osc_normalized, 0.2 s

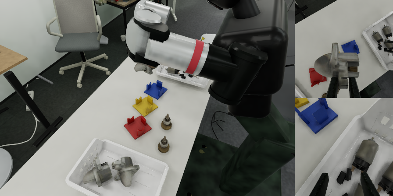R 289 -373 96, 46 35 -82, 60 -80 0, 55. L 407 -46 383, 22 -24 -95, -52 -85 10, 17. Camera 41 691 913, 31 -61 -73, -89 -45 0

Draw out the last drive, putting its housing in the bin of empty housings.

[0.000, 0.000, 0.000, 0.000, 0.000, 0.000, -0.23, -0.020, 0.049, 0.104, 0.061, -0.033, -0.044, 1.00]
